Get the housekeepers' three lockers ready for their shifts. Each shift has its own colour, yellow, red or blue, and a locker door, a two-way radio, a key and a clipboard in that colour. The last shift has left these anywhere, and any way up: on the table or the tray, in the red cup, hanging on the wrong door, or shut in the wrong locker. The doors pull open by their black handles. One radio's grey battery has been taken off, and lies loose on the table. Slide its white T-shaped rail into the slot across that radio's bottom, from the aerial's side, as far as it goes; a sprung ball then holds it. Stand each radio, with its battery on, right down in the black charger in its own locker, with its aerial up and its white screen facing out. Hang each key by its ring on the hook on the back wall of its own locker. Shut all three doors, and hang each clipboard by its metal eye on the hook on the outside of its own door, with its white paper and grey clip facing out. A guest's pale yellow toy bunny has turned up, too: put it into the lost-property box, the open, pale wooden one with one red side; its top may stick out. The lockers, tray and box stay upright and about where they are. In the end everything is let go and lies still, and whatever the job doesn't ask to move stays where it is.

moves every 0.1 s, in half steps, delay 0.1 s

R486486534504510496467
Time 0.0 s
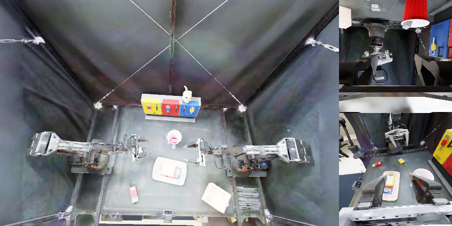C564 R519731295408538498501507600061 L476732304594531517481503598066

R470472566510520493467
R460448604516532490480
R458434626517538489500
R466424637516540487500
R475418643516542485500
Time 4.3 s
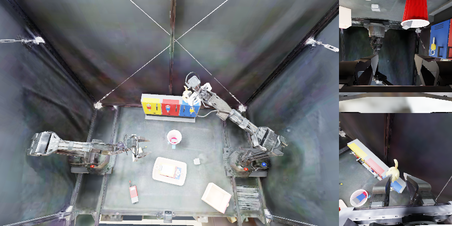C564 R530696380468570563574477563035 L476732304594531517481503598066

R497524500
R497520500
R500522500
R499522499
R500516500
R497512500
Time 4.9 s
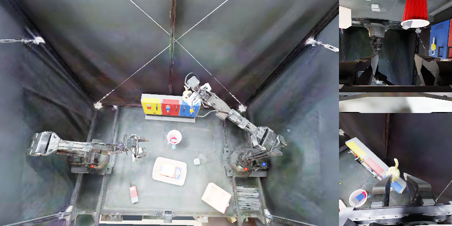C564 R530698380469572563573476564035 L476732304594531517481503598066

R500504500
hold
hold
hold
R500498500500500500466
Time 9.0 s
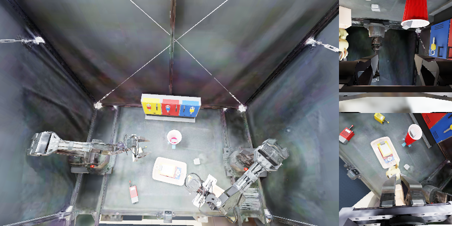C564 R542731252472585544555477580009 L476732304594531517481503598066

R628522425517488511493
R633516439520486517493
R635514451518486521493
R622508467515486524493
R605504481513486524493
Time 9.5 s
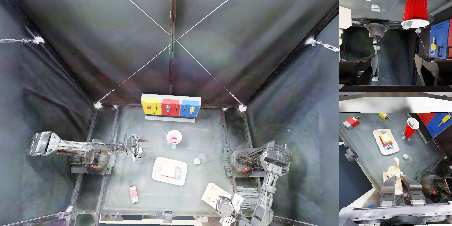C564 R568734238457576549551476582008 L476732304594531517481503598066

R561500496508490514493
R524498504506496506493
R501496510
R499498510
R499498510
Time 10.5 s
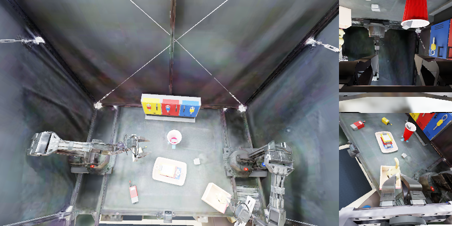C564 R575734238450571550549476584008 L476732304594531517481503598066

hold
R499528499
R497556497
R497576494
R497578494
R499570496501502499493
R499558496
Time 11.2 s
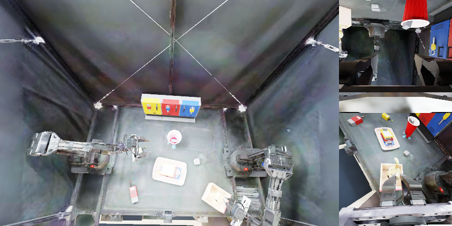C564 R574747237450571550550477583008 L476732304594531517481503598066

R500550497
R500540497
R501534499
R501528499
R501520499
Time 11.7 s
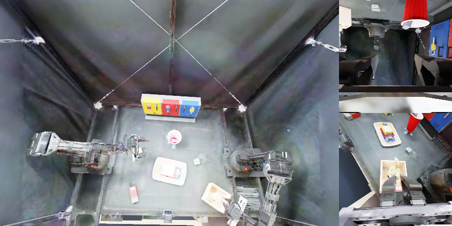C564 R574754237450571550550477583008 L476732304594531517481503598066

R501518499
R500520500
R500522500
R500520500
R500514500
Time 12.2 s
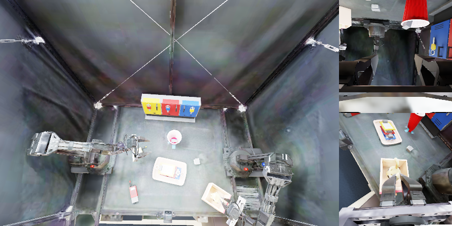C564 R574758237450571550550477583008 L476732304594531517481503598066

R500508500
R501506501
R501506501
R501504499
hold
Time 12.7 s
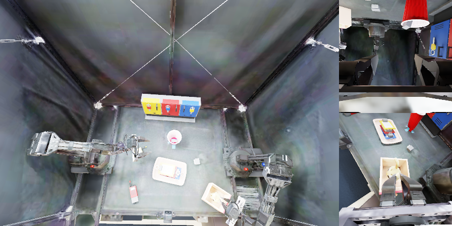C564 R574759237450571550550476583008 L476732304594531517481503598066

hold
hold
hold
R500500500500502500515 L518486527497486491474
R500500500500502500515 L535470553496474484474
R500498500500500500511 L547456588496458476485
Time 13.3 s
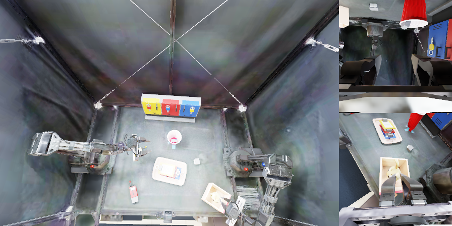C564 R574759237451571551550476583020 L478731307593529523475505597042

L549450609496446473500
L537458623499438476500
L523470626500436480500
R509488492 L503484623500434486500
R514480483 L492492620501434490500
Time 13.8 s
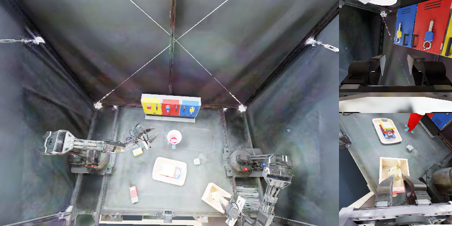C564 R574759237451570551551475582022 L484726334577517561437512576040

R520472478 L477502610504434496500
R526470475 L468510602504434499500
R521464479497500500500 L456518589504434504500
R517458486496500501500 L447520580504436507500
R504460501496500504500 L443524565503440511500
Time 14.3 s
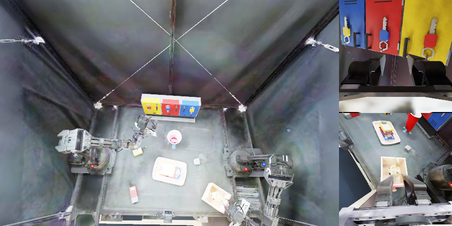C564 R577751234451570552553476581022 L474732357533517593406506533040

R497466508496500507500 L439526555501442513500
R490472515496502507500 L452522548501454510500
R486476523499502507500 L463514548501466507500
R484480530499502507519 L481504532501482501500
R483482534499504507519 L491494517501492499500
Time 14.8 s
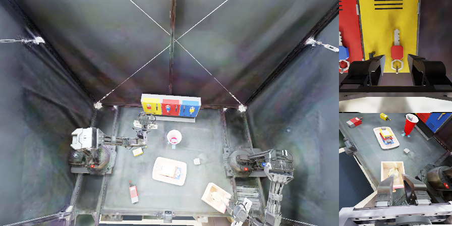C564 R575746237448569551555481582034 L464739366505518598400498506040

R483482534499504510511 L501488504
R483482534500506508500 L501486501
R483482534500504508500 L503486500
R483482537500504508500 L501486501
R468472570498510516500 L503488500
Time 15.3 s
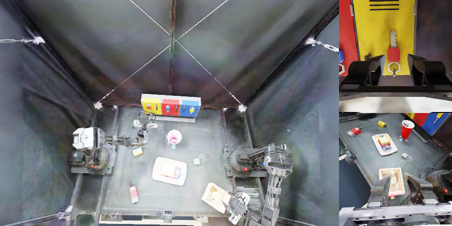C564 R572742243446566552558485580041 L464738366505518598400498505040

R454460604500514523500 L503490500
R447458631501516527500 L501490501
R447462642503516528500 L500492500
R452474648508516528500 L500494500
R458484651513516527500
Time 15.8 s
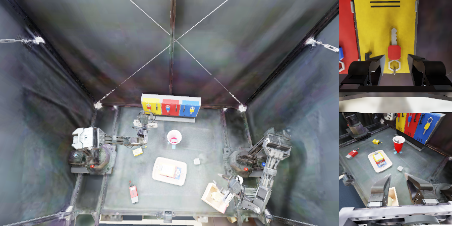C564 R561733274440554559570499572041 L465737366505518598400499505040

R462496652517516523500
R466504654520516520500
R469508654527516516500
R471512653532516510500
R464514651531520503500
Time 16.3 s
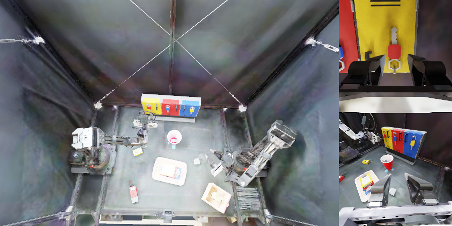C564 R554732308443535575579499561041 L465737366505518598400499505040

R455512648528522500500
R444514645521524499500
R435514640516524499500
R433510637510522501500
R433506634506520506500
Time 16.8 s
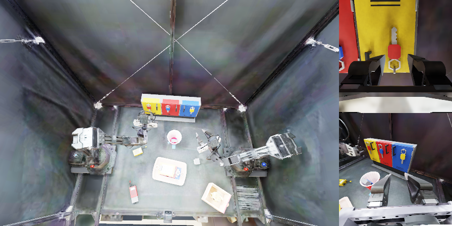C564 R543734340459524588590495543041 L465737366505518598400499505040

R445506624504518507500
R455506614503516509500
R470504569503508506500
R484502530
R489500503
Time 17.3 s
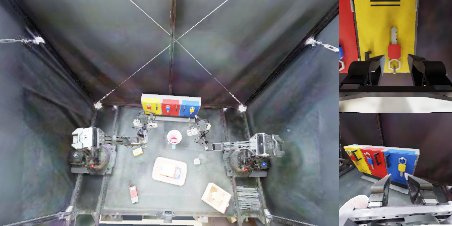C564 R537735357467520592594498534041 L465737366505518598400499505040

R490500499
R492500497
R493500499
R494500497
hold
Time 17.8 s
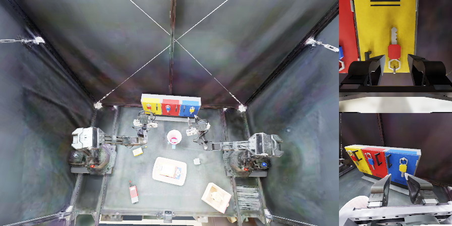C564 R536735357466520592594498535041 L465737366505518598400499505040

hold
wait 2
R503502506499512499500 L504506518
R503504511499526499500 L508510537
R506504520500542500500 L510514544
R508508523500552500500 L510516538
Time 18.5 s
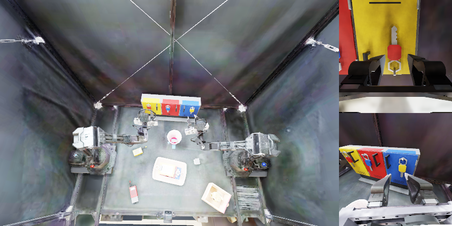C564 R537736359479521595598498522041 L465737371504517598400499505040

R511508526500550500500 L511514528
R511506526500544500500 L508512523
R511506534500528500500 L507510513
R511506545500514500500 L506508506
R514504548500508500500 L506508500
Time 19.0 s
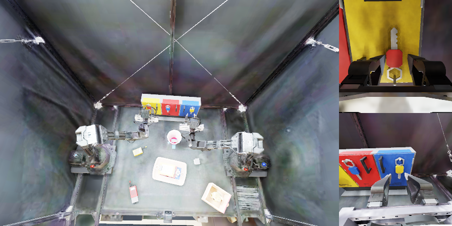C564 R538738366505521598600498496041 L465738376504517598400499505040

R510502541 L507508499
R505498523 L506508500
R504496513 L504508499
R504496507
R504496504
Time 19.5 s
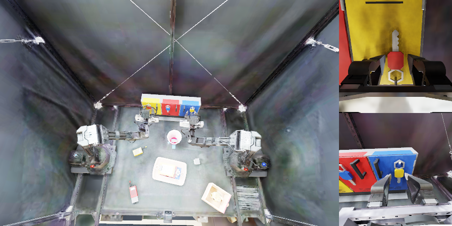C564 R538739369505521598600498495041 L466739376505518598400499505040

R506496506
R506496506
R506496506
R504498504
hold
hold
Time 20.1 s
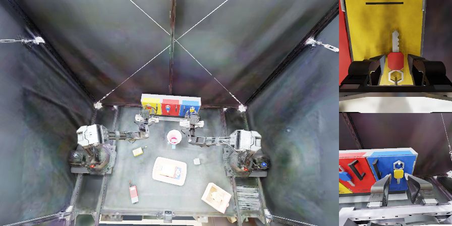C564 R539739370506520598600498494041 L466739376505518598400499505040

hold
R500498500500500500460 L500498500500500500460
R501498499500500500460 L500500500500500500460
R500498500500500500474 L500500500500500500474
R500498500500500500474 L500500500500500500474
R500498500500500500474 L500498500500500500474
